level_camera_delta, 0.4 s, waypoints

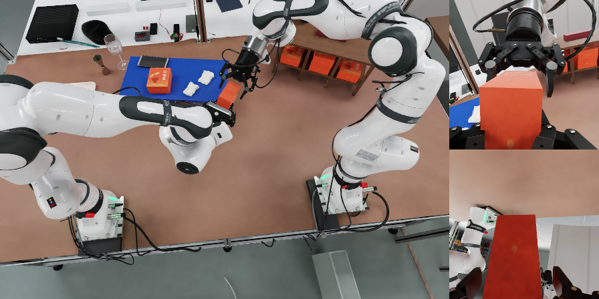R 4 815 634, -47 44 -77, 88 22 -41, 88. L -15 818 592, 32 31 90, 89 21 -39, 50. Camera 1136, -2 90 43, 100 2 0

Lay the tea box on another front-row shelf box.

R500500500500500500460 L500500500500500500461
